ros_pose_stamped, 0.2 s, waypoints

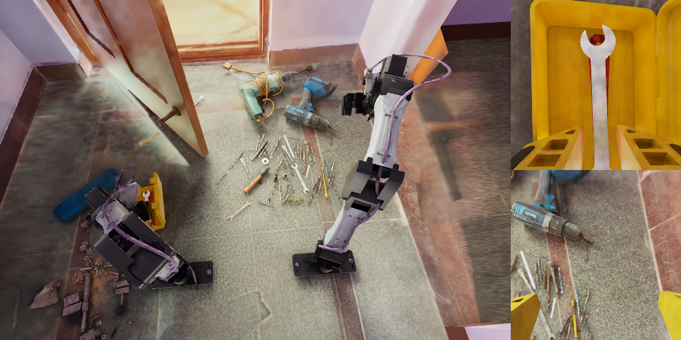R 420 -385 262, 48 -6 -87, -15 -99 -1, 94. L 215 360 46, 42 -11 -90, 17 -97 20, 25. Camera -142 -7 964, 47 -3 -88, -8 -100 -1
right_pose: {position: {x: 0.4203, y: -0.3845, z: 0.2620}, orientation: {x: 0.965, y: -0.072, z: 0.251, w: 0.013}}
right_gripper: {position: 0.0943}
left_pose: {position: {x: 0.2150, y: 0.3600, z: 0.0457}, orientation: {x: 0.969, y: 0.105, z: 0.211, w: 0.080}}
left_gripper: {position: 0.0249}

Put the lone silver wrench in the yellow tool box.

right_pose: {position: {x: 0.4209, y: -0.3848, z: 0.2619}, orientation: {x: 0.965, y: -0.072, z: 0.252, w: 0.015}}
right_gripper: {position: 0.0944}
left_pose: {position: {x: 0.2136, y: 0.3597, z: 0.0464}, orientation: {x: 0.969, y: 0.100, z: 0.208, w: 0.086}}
left_gripper: {position: 0.0368}
